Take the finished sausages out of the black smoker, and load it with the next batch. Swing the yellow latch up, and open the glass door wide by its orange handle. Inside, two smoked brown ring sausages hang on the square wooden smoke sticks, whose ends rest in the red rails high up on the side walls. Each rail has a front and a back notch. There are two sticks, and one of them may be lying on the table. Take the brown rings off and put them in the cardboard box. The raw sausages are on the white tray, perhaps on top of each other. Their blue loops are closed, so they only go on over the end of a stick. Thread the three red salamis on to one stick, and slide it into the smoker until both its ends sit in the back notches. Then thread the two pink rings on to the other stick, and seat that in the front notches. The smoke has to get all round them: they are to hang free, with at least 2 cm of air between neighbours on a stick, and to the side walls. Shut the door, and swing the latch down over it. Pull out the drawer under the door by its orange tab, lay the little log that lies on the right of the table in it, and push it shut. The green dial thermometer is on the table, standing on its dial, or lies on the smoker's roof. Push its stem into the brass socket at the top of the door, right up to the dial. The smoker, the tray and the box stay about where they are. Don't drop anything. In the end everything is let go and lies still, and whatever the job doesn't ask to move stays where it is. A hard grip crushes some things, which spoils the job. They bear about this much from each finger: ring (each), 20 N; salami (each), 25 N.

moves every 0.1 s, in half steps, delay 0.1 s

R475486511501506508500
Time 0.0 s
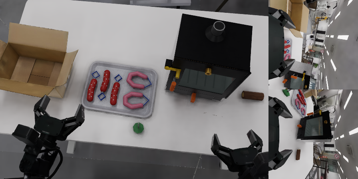C568 R572697296486528595599508512107e551647172 L450678317530503595594485471107e435646187

R451474524502510518500
R435470528505508522500e501498494
R437470528504510520474e503498496
R435470526502508520474
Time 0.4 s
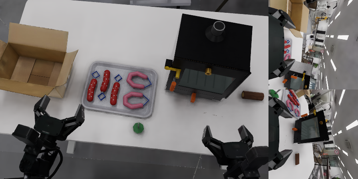C568 R564692301491524597598519504103e550646171 L450678317530503595594485471107e435646187

R435468526502508520481
R439468528505510522460e499502506
R435468530505510522460e505504511
R437468530504508520469
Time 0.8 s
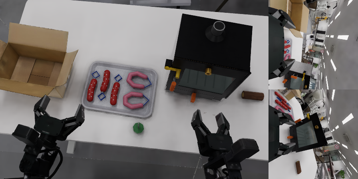C568 R552686306496522598594534497061e548647172 L450678317530503595594485471107e435646187

R435464530504508520474
R439464530504512520483e501508522
R441464530504510520490e507510525
R458480517503502512500
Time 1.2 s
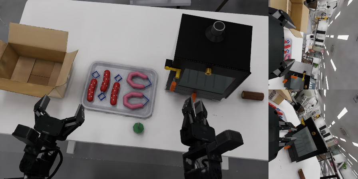C568 R541680312501519598587547490027e547648175 L450678317530503595594485471107e435646187

R468484514503500506500
R471488514501504506500e512506519
R470486516501504508500e521508522
R473488513
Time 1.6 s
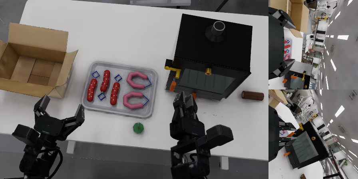C568 R535676315503518598584553487026e548649179 L450678317530503595594485471107e435646187

R479490509500500502500
R483492508500502504500
R483492508e533506520
R487492508e545508525
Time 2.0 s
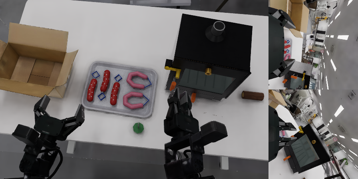C568 R531675317504518598582555487026e548650181 L450678317530503595594485471107e435646187

R483492508502498500500
R485494506
R490498503e518502514
Re522502511
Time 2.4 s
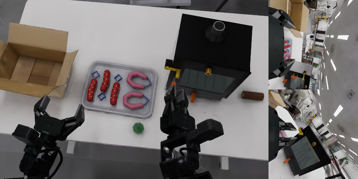C568 R529673318504517598582556487026e553651184 L450678317530503595594485471107e435646187

hold
hold
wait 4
R506500530
R511502559500502502500
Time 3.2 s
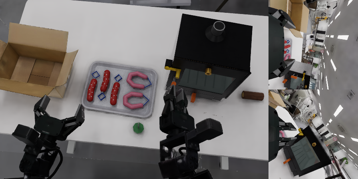C568 R528674319504518598582556487026e555651187 L450678317530503595594485471107e435646187

R511496557
R508496545e531504555
R509500543e541500557
R504480530501498496489
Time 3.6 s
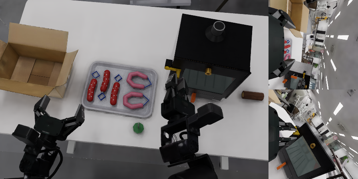C568 R530674328505518598580558485026e556652195 L450678317530503595594485471107e435646187

R495468511502500498489
R484466504502498500493e526496517
R478468505e531496524
R467468506
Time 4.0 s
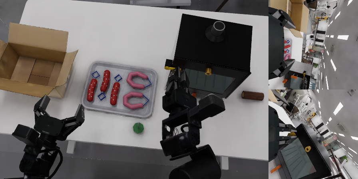C568 R531670332506518598581556484016e561652201 L450678317530503595594485471107e435646187

R463474507
R465484506
R465488508e504498530
R463498507e506496535
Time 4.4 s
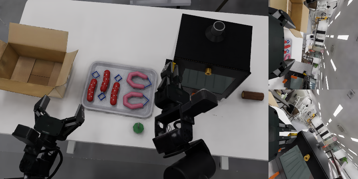C568 R524666333505517598581557486015e562652204 L450678317530503595594485471107e435646187

R465502508
R479510476497500494509
R491514443497500488509
R495518440497500488507e533496474
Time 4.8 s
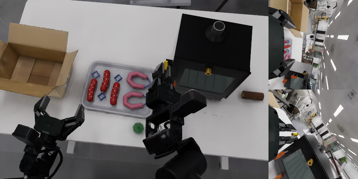C568 R519666331506517598583554485020e562651207 L450678317530503595594485471107e435646187

R507536463493500479505e533494494
R516544482492500467500
R522554485489502463505
R520554485489502463500
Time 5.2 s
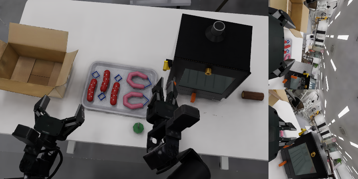C568 R522674323511521597591537482027e567651205 L450678317530503595594485471107e435646187

R522554485489502463505
R523554487487502463500
R520548501490502469505
R518536516495500478500
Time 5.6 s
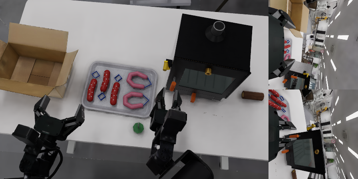C568 R526685321519525595597510478032e569650206 L450678317530503595594485471107e435646187

R515528520496500484500e502496530
R509518523497500492500e502496530
R505508524
R502504520
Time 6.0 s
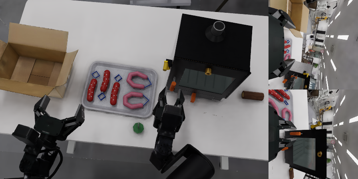C568 R529691325521526594598500478035e569650211 L450678317530503595594485471107e435646187

R502502516
R504502516
R504502516
R502502516
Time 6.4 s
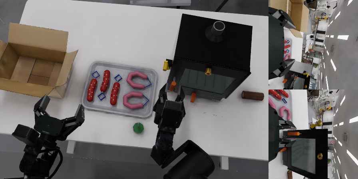C568 R530692328521526594598500478035e568649213 L450678317530503595594485471107e435646187

R502500514e504496520
R501498510e506496515
R500498504
hold
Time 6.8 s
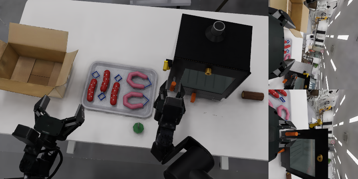C568 R530692330521526594598501478035e568649216 L450678317530503595594485471107e435646187

hold
R500500498500500498488
R500500498500498498488
R500500500500498500477
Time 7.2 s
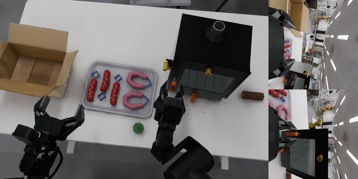C568 R530692330521526594598500478028e568649216 L450678317530503595594485471107e435646187

R500498500500500500483
R500498500500500500491
R500498500500500500495
R500498500500500500495
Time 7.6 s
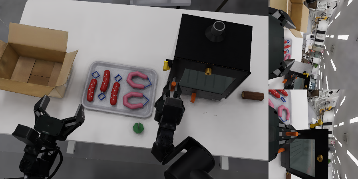C568 R530692330521526594598500479014e570649215 L450678317530503595594485471107e435646187

R500498500500500500495
R500498482500494500504
R497498462498488500500
R501500441498482500500
R503500431498478500500
R503500445498482500490
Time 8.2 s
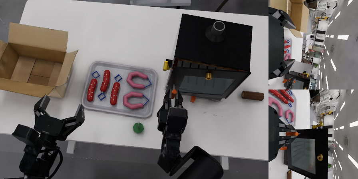C568 R530692321511527596599500489014e577647210 L450678317530503595594485471107e435646187

R509500446498482500490
R516500436496480500490
R515500446496484500490
R520500447498482500490
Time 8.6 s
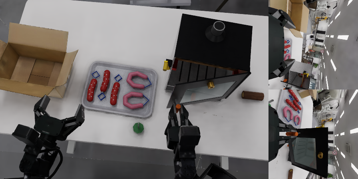C568 R532692310498529596600500502015e589643202 L450678317530503595594485471107e435646187

R527500440498478500490
R524502451498484500490
R528502452496484500490
R537502445496480500490
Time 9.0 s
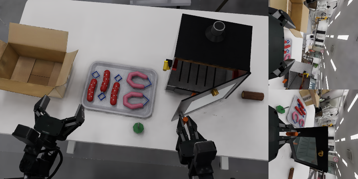C568 R537692300485530594599500515015e599636196 L450678317530503595594485471107e435646187

R534502453496484499490
R537502459496484499490
R547502454496480500490e539452475
R541502461498484498490e530460478
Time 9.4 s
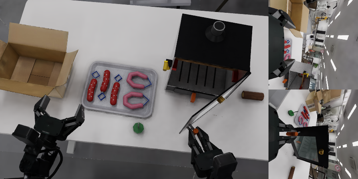C568 R544692291472533590596500529015e608626192 L450678317530503595594485471107e435646187

R548502466498486498490
R556502465496480499490
R551502471498484498490
R554502477498486498490
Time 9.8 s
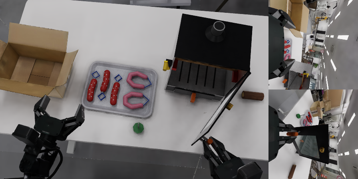C568 R554692283461535585591500542016e615617190 L450678317530503595594485471107e435646187

R564502476496482499490
R556502481498486498490
R559502487498486496490
R569502489498482498490
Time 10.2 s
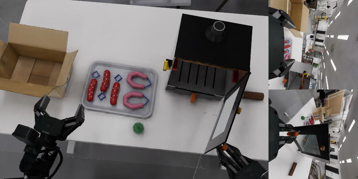C568 R564692279450536579585500553016e618611190 L450678317530503595594485471107e435646187

R562502492498486496490
R563502500498486496490
R571500505498480496490
R564500508500486496490
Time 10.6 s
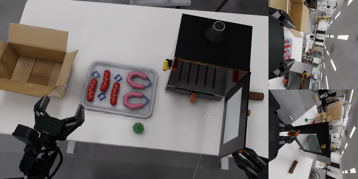C568 R575692277440538570576501565015e620608191 L450678317530503595594485471107e435646187

R554500511500492496490
R548500514500490498504
R534500514502496498518
R518500512502502498517
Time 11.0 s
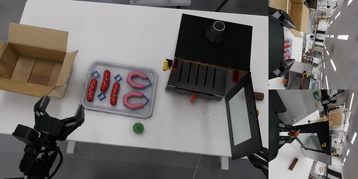C568 R584692278434540564570501572016e620608193 L450678317530503595594485471107e435646187

R503498506500500500512
hold
hold
hold
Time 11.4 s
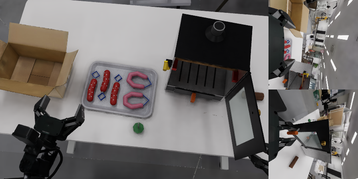C568 R585692279434540564570500572030e620608193 L450678317530503595594485471107e435646187

hold
R517488478502504498500
R531474456503506496500
R533470443501504496500
R497484444505516491500
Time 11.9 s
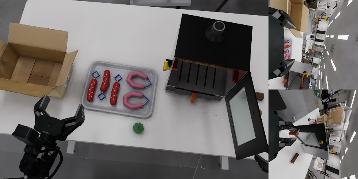C568 R589689276437539567572497569030e622604191 L450678317530503595594485471107e435646187

R462490450512526484500
R435492450512524484500
R440492459512526482500
R439492479513522478500
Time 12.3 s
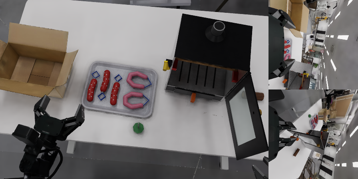C568 R584685267457538582583480553030e624596188 L450678317530503595594485471107e435646187

R437492496513520476500
R440488520515516474500
R438488534515514474500
R441484544519514471500
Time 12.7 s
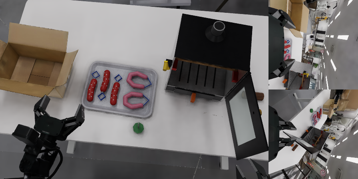C568 R573684268478536591583458537030e623598187 L450678317530503595594485471107e435646187

R439484546519512471500e471568481
R439484546517514474500e461580479
R445486541517516474500
R451488544515514472500
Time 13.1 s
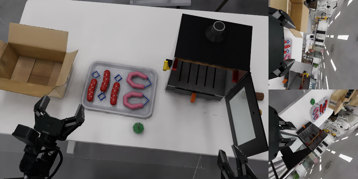C568 R563682278495527596573435522030e617611185 L450678317530503595594485471107e435646187

R462488549514514470500
R481488555510514468500
R495492557506514467500
R503490560504512465500
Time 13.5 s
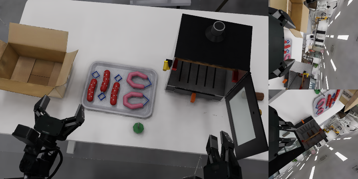C568 R558680288511518598555417509030e607626187 L450678317530503595594485471107e435646187

R509494557502512466500
R513492559504512465500
R511494559502512466500
R502496536502508482500
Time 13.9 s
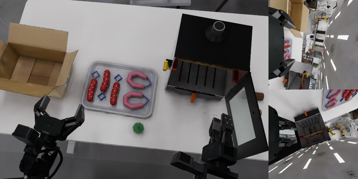C568 R562679300524512596532405504030e600635195 L450678317530503595594485471107e435646187

R502494532502506484500
R510500533501508476500
R507496537501508478500
R500500520500504488500
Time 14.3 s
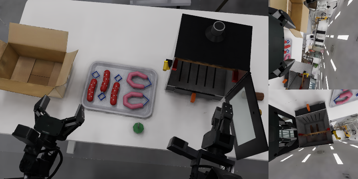C568 R564678307532507594517401501030e595639203 L450678317530503595594485471107e435646187

R498498518501502490500
R502500518500504488500
R502498518501504490500e481510512
R502500514501502490500e485508508
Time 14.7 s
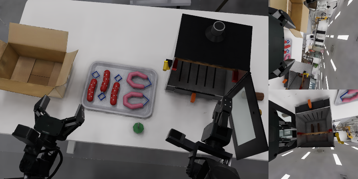C568 R565677311535503594509400500030e592641208 L450678317530503595594485471107e435646187

R503502512499502492500
R503502512499502492500
R502498514501504490500
R499500508501502492500
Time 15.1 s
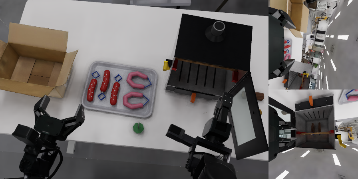C568 R566677314538501593502400500030e590642210 L450678317530503595594485471107e435646187

R497500504
hold
hold
hold
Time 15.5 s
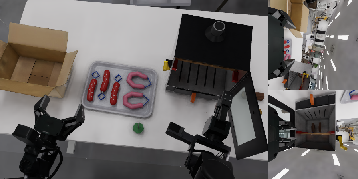C568 R566677315538500592500400500030e588642212 L450678317530503595594485471107e434646187

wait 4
R506502530
R511502559
R516496565 Le460496503
R516496565 Le448494506
R517498568 L506504497
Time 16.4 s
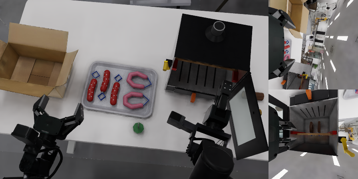C568 R568678325537500593500400500030e587641218 L450678317529502596595485471107e431646187

R516496561
R514496551 Le451492508
R512500547 Le437490512
R508496529500502500469 L505502495
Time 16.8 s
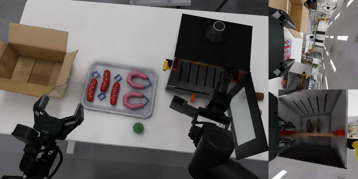C568 R570678336537500593499400500030e585640225 L450678317530502596595485471107e426645188

R503496512500502500469
R502500502498502502481
R502502500498500502491
R502500500500500500490
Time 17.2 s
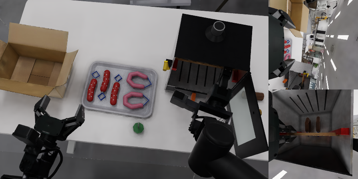C568 R571678339538500593500400500010e584640227 L450678317530503595594485470107e423645188

R502500500500500500490
R502490500
R502478500
R500480500 Le461494513
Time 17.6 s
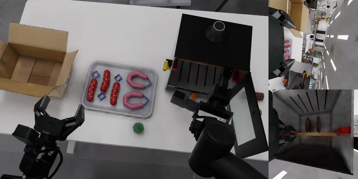C568 R571677339538500592500400500010e585640227 L450678317530503595594485470107e422644189

R498488498e499502494 Le454492518
R496496482 L506502499
R494502467
R489504447 L496500502
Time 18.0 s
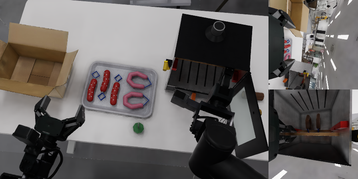C568 R571674338538500593500400500010e586640225 L450678316531503595594485470107e418644190

R486502433 Le462492517
R483506432 Le462492517
R476498435490494499490 L527494487504516500500
R470490435484490498490 L543486474508524497500
